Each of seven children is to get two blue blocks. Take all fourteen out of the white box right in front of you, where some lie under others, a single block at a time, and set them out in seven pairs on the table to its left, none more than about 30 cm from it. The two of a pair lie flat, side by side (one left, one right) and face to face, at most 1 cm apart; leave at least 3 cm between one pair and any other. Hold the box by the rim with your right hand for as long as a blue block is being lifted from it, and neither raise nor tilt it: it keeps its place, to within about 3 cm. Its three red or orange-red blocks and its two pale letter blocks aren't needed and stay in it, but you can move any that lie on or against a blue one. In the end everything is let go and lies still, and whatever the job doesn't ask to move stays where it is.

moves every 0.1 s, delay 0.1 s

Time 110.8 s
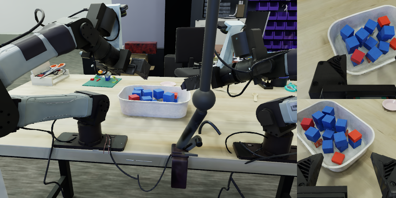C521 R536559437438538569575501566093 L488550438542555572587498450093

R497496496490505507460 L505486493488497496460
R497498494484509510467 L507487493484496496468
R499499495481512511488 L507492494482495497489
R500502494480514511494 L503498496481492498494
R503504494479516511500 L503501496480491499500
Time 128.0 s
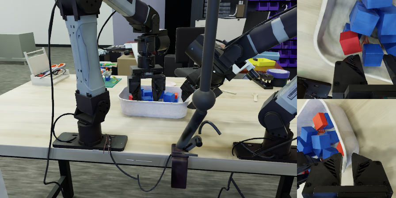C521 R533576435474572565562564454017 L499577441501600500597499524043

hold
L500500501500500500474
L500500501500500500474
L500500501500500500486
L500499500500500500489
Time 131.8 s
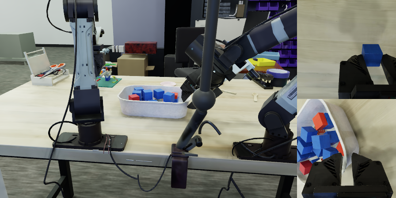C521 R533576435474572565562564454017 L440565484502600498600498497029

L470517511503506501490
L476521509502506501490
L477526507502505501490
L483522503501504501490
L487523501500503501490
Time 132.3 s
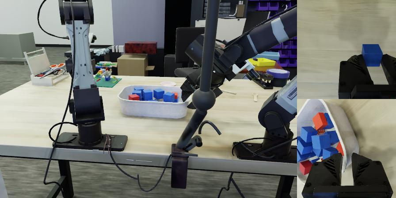C521 R533576435474572565562564454017 L430573486502600499600498493029

L490520503501503501490
L491520504
L491518503
L493516502
L494513502
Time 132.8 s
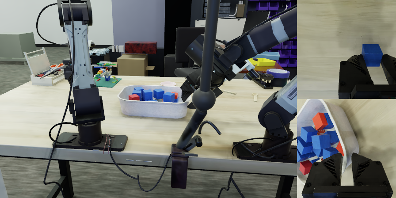C521 R533576435474572565562564454017 L427580486502600499600498491029

L495512501
L495512501
L496511500
L496511500
L496511499
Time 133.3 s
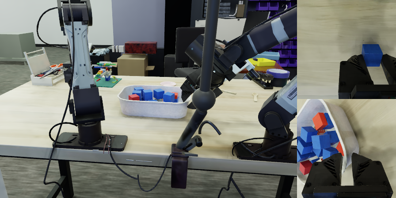C521 R533576435474572565562564454017 L427584487502600500600498491029

L496509499
L496507499
L496505500
L496504499
L496504499
L496504499
L496504498
L496504499
L496504499
L496504498
L496503498
L496503498
L496503498
L496503498500500500525
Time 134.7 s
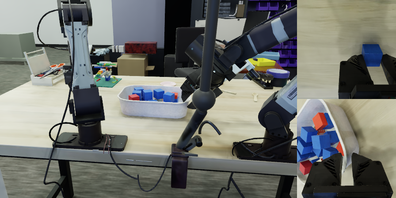C521 R533576435474572565562564454017 L427585487502600500600498490029

L496503499500500500525
L497503498500500500517
L498502499
L499502499
L499502499
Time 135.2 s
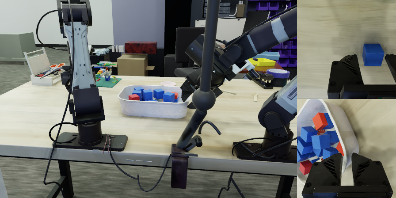C521 R533576435474572565562564454017 L427585487502600500600498491053

L499485501501501501500
L499468502502501501500
L509450506504500502500
L519435508506500502500
L536435502505495501492
L550437497503492500492
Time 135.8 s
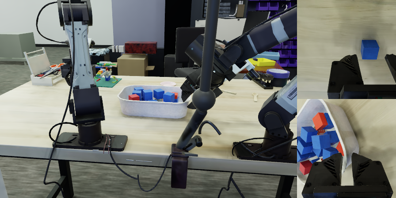C521 R533576435474572565562564454017 L428576489500600502600500491051

L554453489501489500495
L550468484499488499500
L544479480498487499500
L543485480498486499500
L544487482500486499500
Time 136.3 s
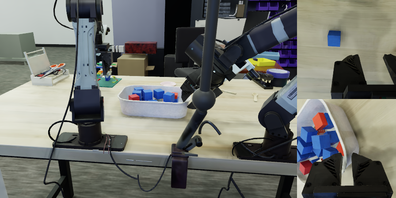C521 R533576435474572565562564454017 L448564488500600502600500498045

L542486486502487499500
L542485486504487499500
L541486487505486499500
L538488488505487499500
L539489488505487499500
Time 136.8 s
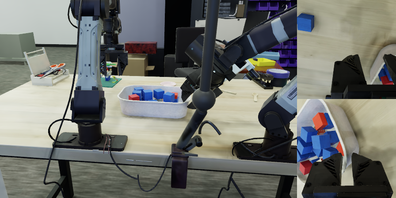C521 R533576435474572565562564454017 L465563482500600500600500510045

L538490485505487498500
L535490484504487498500
L535489481504487498500
L536489480504486498500
L528490483504488498500
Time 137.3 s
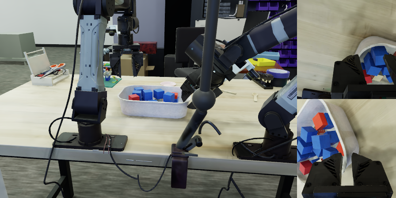C521 R533576435474572565562564454017 L480563475500600501598499520045

L526490482504488498500
L523491483504489498500
L517491486504490498500
L514496490503493498500
L511501493503494498500
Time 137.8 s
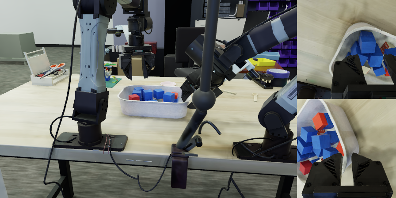C521 R533576435474572565562564454017 L491563468501600502595499530045

L506506495502495499500
L502506498502496499500
L501504501502498499500
L500503503
L500503502501499499500
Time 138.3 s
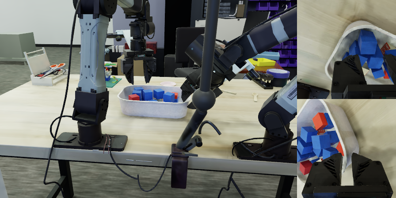C521 R533576435474572565562564454017 L491567467500600501594500533045

L499504501
L498505501500499500500
L498507500
L498506500
L498504500
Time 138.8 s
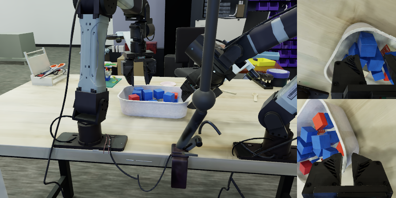C521 R533576435474572565562564454017 L491569467500600501594499533045

L498502501
L498501500
L498501500
L498501500
L498501500
L498501500
L498501500
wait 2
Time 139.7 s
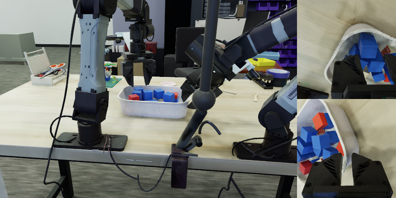C521 R533576435474572565562564454017 L491570467500600501594499534045

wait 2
L500506499499501500500
L500511500
L500514500
L501515501
L502512502
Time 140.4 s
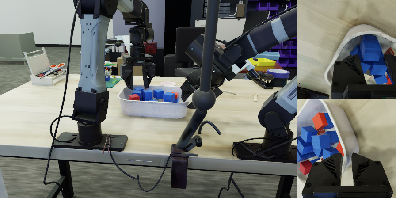C521 R533576435474572565562564454017 L490573467500600499594501534045

L502510503
L502508504
L502507503
L502504503501502500472
L502502502501502500472
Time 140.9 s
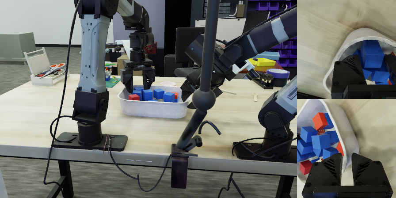C521 R533576435474572565562564454017 L490577467500600500594500534039

L501500502501502500485
L501500501500502500489
L501500501500501500489
L501500501500501500489
L502485502501501499490
L502470503503501499490
L501454502503501499490
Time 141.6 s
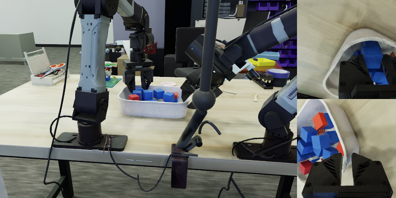C521 R533576435474572565562564454017 L491577467500600500594500534029

L500443502504501498490
L489452505502493499490
L477464507500485500490
L467480510498478500490
L464491512497474501490
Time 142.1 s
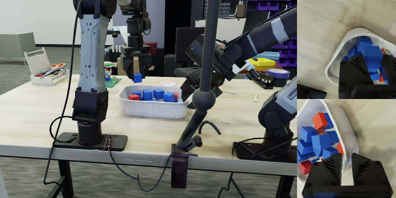C521 R533576435474572565562564454017 L486563473501600504590497544029

L465498514497473501490
L465500515497473500490
L464496516499474500490
L463493516500474500490
L462493514501474500490
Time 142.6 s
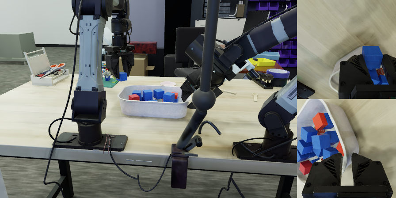C521 R533576435474572565562564454017 L469564479500600500569500572029

L462494512500475500490
L460496510500475500490
L460497510500475500490
L474496506500482500490
L475498508502483500490
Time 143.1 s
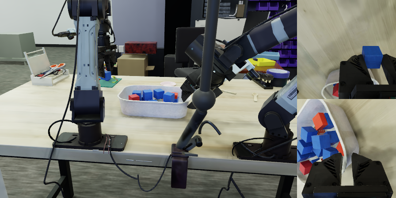C521 R533576435474572565562564454017 L452566484500600500542500591029

L472499510503482500490
L476498511503484501490
L471506508502482501490
L472513503500481500490
L477512501500484500490
